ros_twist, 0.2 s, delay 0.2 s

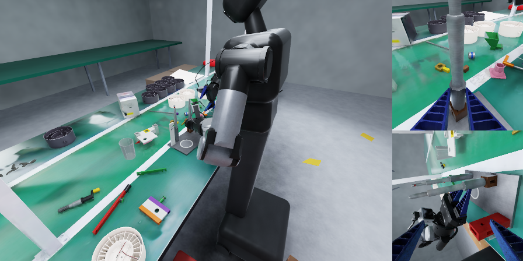R 291 -113 170, 14 92 -38, -12 -36 -92, 103. L 321 -11 100, 77 -59 -26, -61 -79 0, 26. Camera -163 769 644, 41 -72 -56, -87 -50 0

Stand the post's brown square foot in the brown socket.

right_twist: {linear: {x: 0.000, y: 0.000, z: 0.000}, angular: {x: 0.00, y: 0.00, z: 0.00}}
right_gripper: {position: 0.103}
left_twist: {linear: {x: -0.001, y: 0.002, z: -0.008}, angular: {x: 0.00, y: 0.00, z: 0.00}}
left_gripper: {position: 0.000}
